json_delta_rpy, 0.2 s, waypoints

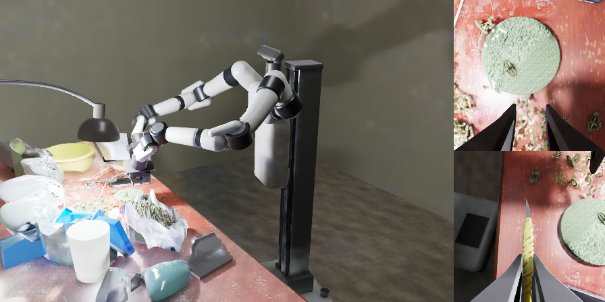R 518 -110 92, -17 67 -73, 97 25 0, 10. L 583 30 81, 9 -41 -91, -99 -13 -4, 27. Base. Camera 778 1750 824, -29 -89 -34, -95 30 0

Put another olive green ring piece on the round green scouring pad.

{"right": {"position": {"x": 0.2, "y": -0.1, "z": 0.2}, "rotation": {"roll": 0.0, "pitch": -0.2, "yaw": 0.0}, "grip": 0.00}, "left": {"position": {"x": -9.3, "y": 10.2, "z": 4.3}, "rotation": {"roll": 1.2, "pitch": -0.8, "yaw": -10.1}, "grip": 0.32}}
